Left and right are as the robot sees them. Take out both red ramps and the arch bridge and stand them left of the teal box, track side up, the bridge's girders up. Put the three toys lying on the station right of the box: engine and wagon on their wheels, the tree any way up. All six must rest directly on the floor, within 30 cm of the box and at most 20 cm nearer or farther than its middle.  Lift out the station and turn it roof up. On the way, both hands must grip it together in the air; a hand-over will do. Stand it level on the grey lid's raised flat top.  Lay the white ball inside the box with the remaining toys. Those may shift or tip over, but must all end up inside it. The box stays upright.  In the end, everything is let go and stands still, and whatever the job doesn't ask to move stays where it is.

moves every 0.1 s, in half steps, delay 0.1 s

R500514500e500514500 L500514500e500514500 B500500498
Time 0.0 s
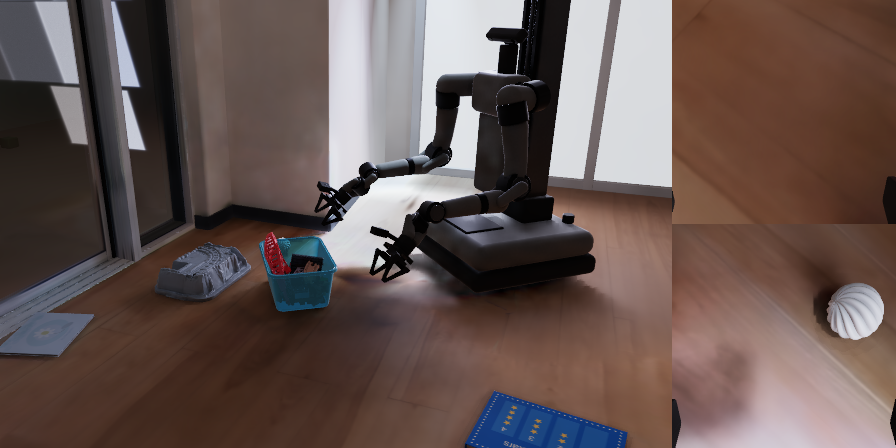C520 R485685771427568491468477592089e597630796 L529683636435567464469520593089e636629684

R501530503e502528501 L499528502e500528500
R501540503e502540501 L499540502e500540500
R499544502e500544500 L499544502e500544500
R499546502e500546500 L499544502e500546500
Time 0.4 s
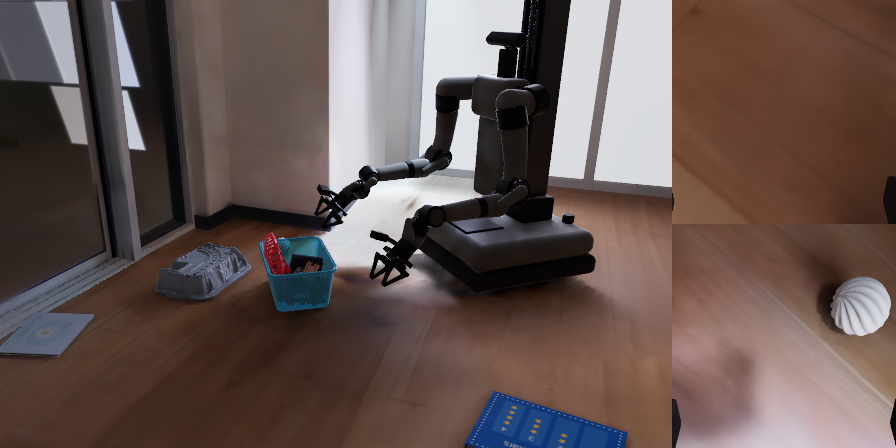C520 R485689771427568491468477592089e598633796 L529687636435567464469520593090e636632684

R499534502e500534500 L499532502e500534500
R499520502e500522500 L499522502e500522500
R501512503e502512501 L500514500e500512500
R501510503e501512503 L499510502e500512500
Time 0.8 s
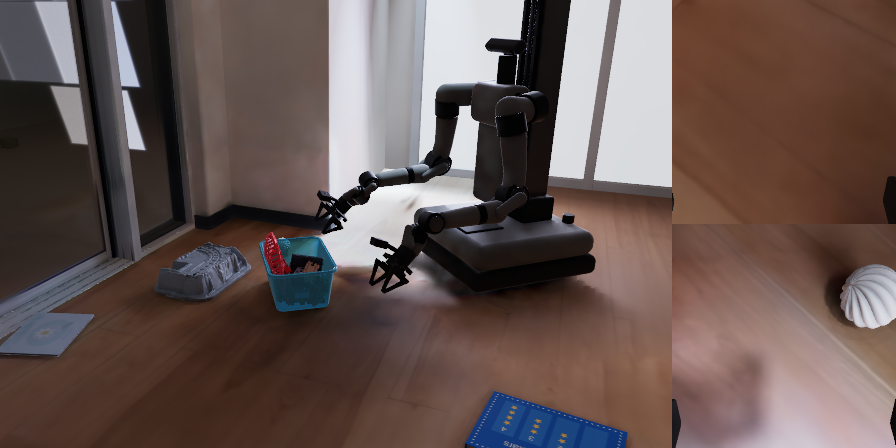C520 R485694771427568491468478592089e598638796 L529692636435567464469519593090e636637684

R499510502e501512503 L500510500e501512498
R499508502e501514503 L499508502e501514498
R499510504e501514503 L499510502e501514498
R499508504e501510503 L499508504e500510500
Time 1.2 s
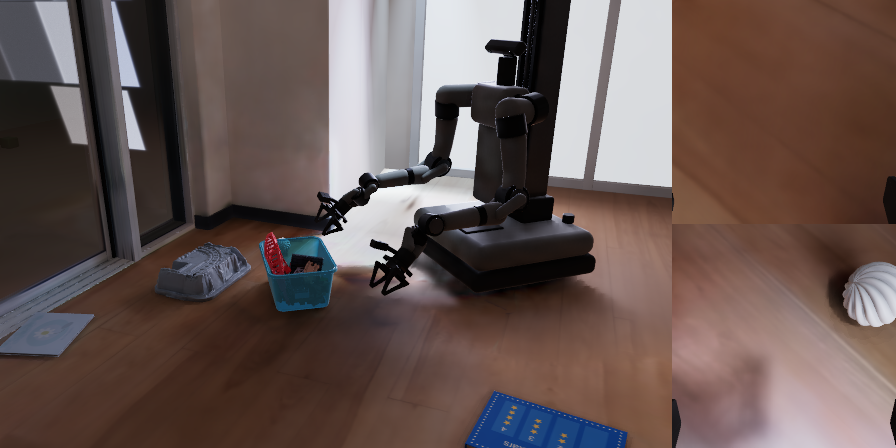C520 R485695771427568491468478592089e598639796 L530693636435567464469520593090e636638685

R501508503e501510503 L499508502e501510498
R501510503e501512503 L499508502e501512498
R499508502e501514503 L499510502e503514499
R499510504e501514503 L499512502e501514498
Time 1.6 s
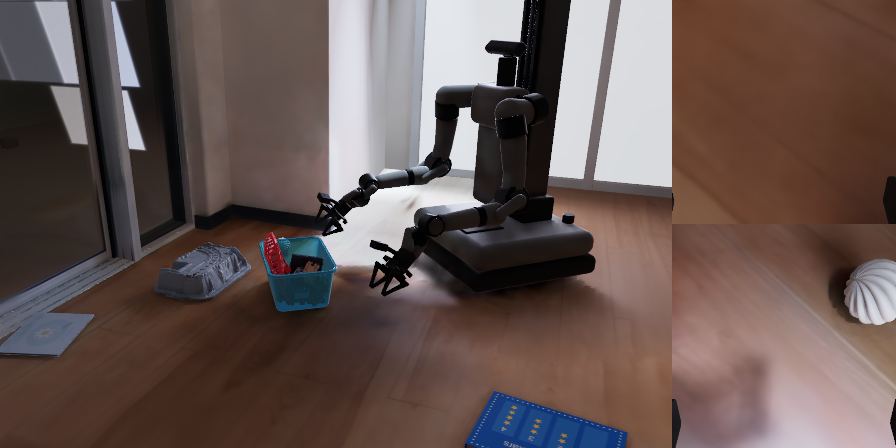C520 R485696771427568491468478592089e598639796 L529694636435567464469520593090e636639685

R499510504e501512503 L499508502e501512498
R501510503e501512503 L499508502e501512498
R501508503e501514503 L499508502e501514498
R499508504e501514503 L499510502e501512498
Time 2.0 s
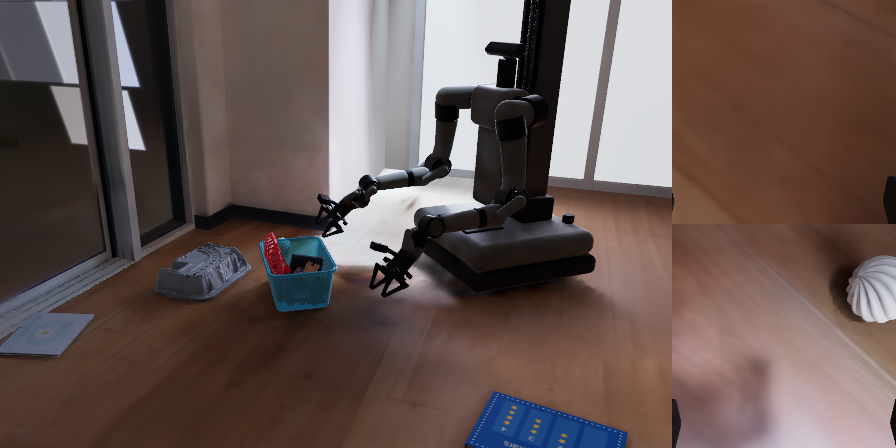C520 R485697771427568491468478592089e598641796 L529695636435567464469520593090e636640685

R499510504e499510502 L499508502e501510498
R499506504e499508502 L499506502e501508498
R501506504e501508503 L499504502e503508499
Re501508503 L499504502e503508499
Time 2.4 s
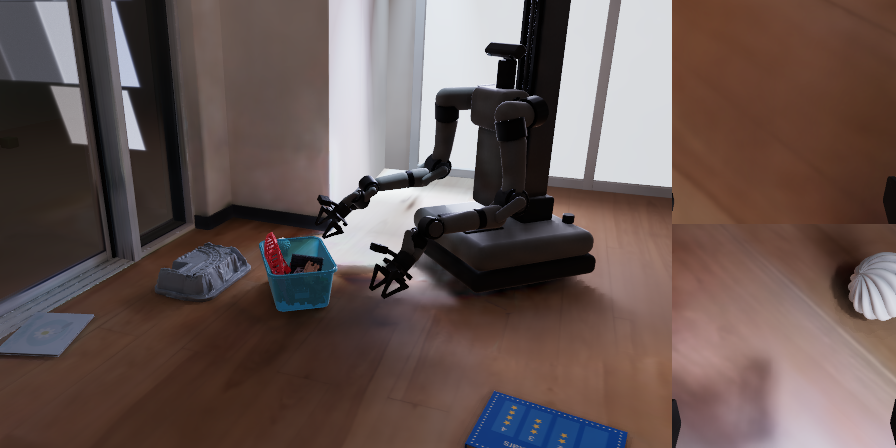C520 R485698771427568491468478592089e598641796 L529695636435567464469520593090e636641684

Re501508503 L499504502e503508499
Re501508503 Le503508499
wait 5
L500504500
hold
hold
hold
hold
R510492484503488492500 L510486514501514496500
R521480471505476485500 L520470526503526492500
R532468458510464478495 L537448534503540486500
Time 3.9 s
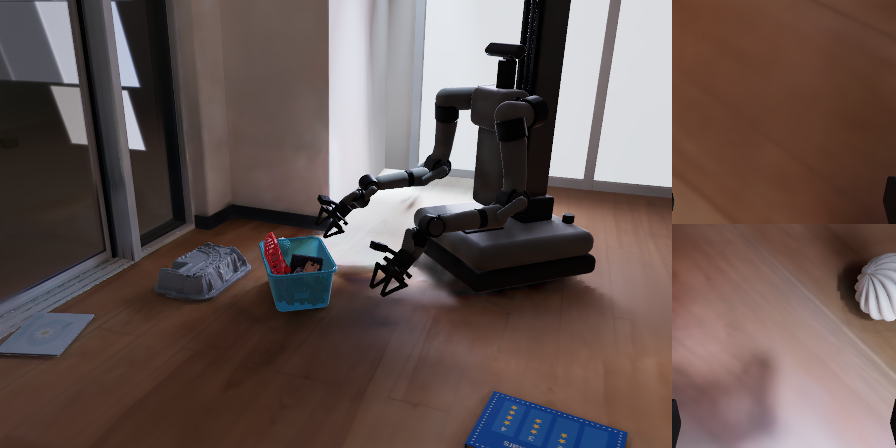C520 R486697769430571488462478590089e597640798 L529693638433567469475519595090e638640682

R535460455511458474495 L552448544505548480500
R533450450511456474494 L555446547505550480492
R531448454512456472500 L553446547505550480492
R533452455512454472494 L555446549503552480493
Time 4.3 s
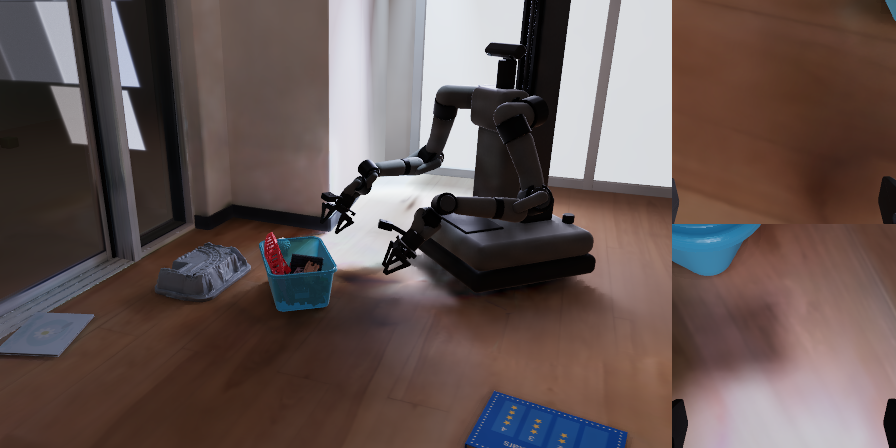C520 R495690759451584475434483573082e590633807 L537680647434575494509516598083e650633668

R533450456513456475500 L555442549503552480500
R532448458513456475494 L550436545502552482495
R533448456512456472500 L548432545502552484500
R529448461514458473495 L543438539502546484495
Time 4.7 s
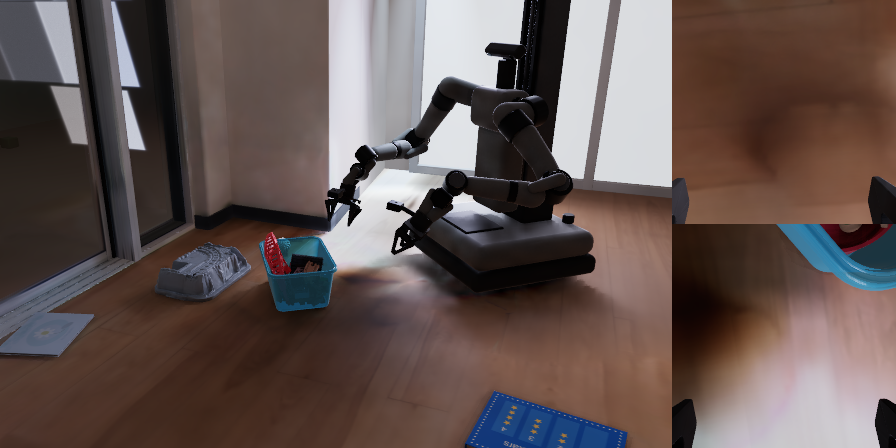C520 R504681747479593469411495545075e577618811 L547669659447583520546508588076e657618654

R525446460513458475500 L540444538503542486500
R526446456512456477495 L528458529501532490500
R526444452511456476500 L522472521501524492500
R530444445509456474494 L513486511499512496500e499464485
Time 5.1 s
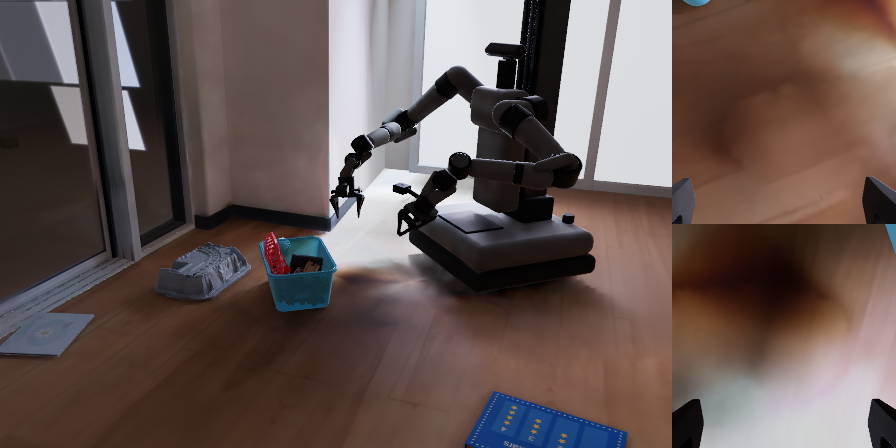C520 R512672738509596475402513515069e566600806 L553658665461586533568502574072e658605647

R528446444511456476500 L507496509e500476489
R528452446510458478495
R529456449507462479500
R524468464505472485500
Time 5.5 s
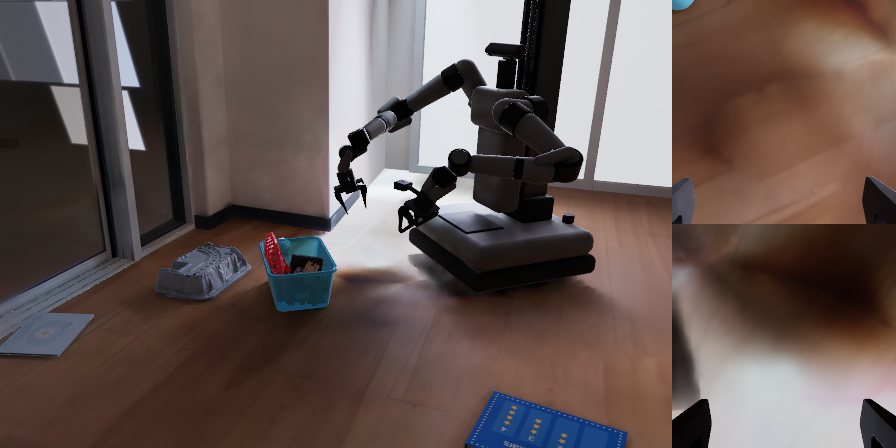C520 R519663728533594488406532487062e561588794 L554657667464586535571500571072e657601645

R515480476506480489500
R507494492504492495500e497476473
Re498482487 Le499490496
Le499490496
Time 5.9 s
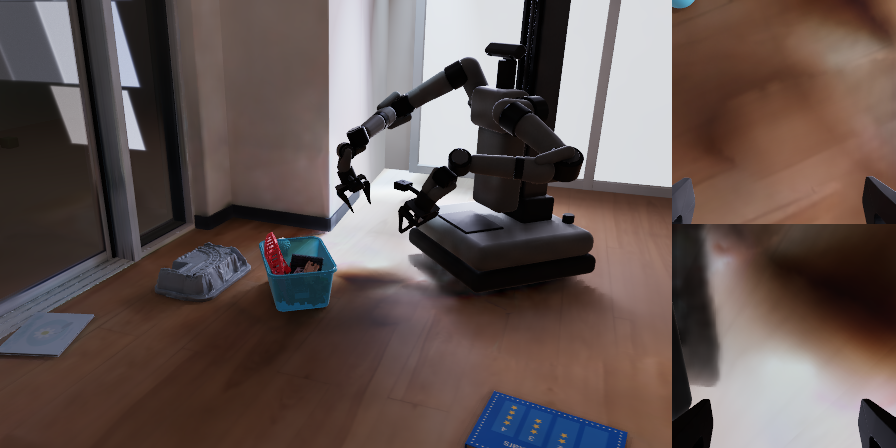C520 R523659724541591495411539477061e560584787 L554657667464586535570501571072e658601645

R496502501 L499502496
R496502501 L499504496
hold
hold
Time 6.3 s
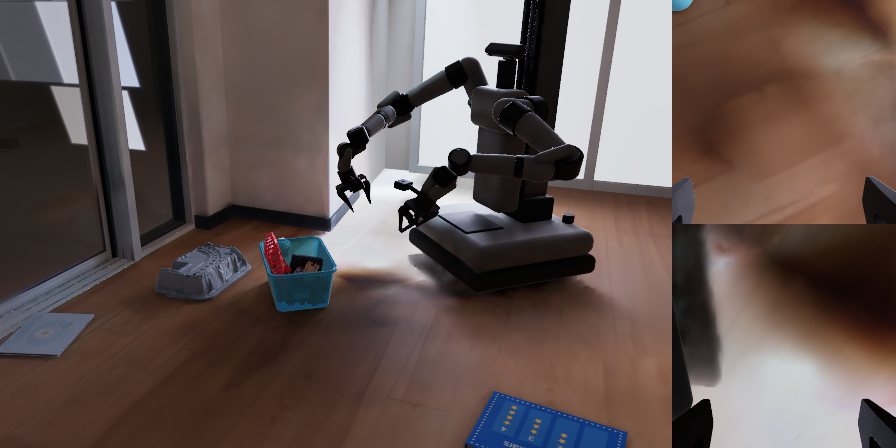C520 R522659724541591495411539477061e560583787 L554657667464586535571500571072e657600645

hold
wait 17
B505499500
B510498500
B515497500
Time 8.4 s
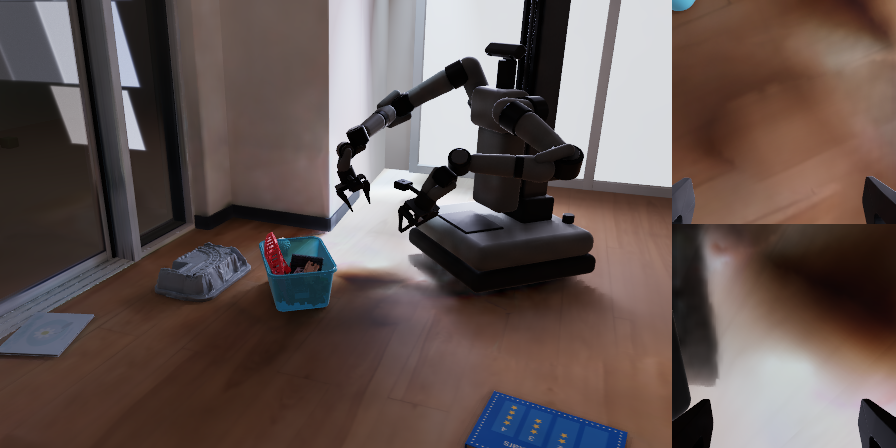C520 R522659724540591495410538477061e559582786 L554657667464586535571501571072e657599645

B518496500
B519495500
B519495500
B518494500
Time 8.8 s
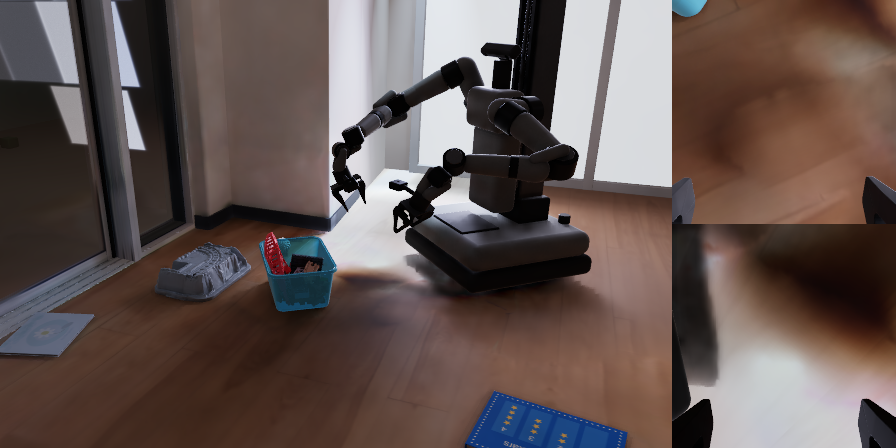C520 R517659723540591495410538477061e555582786 L550657666464586535571501571072e653599644

B518494500
B518495500
B519495500
B519495500
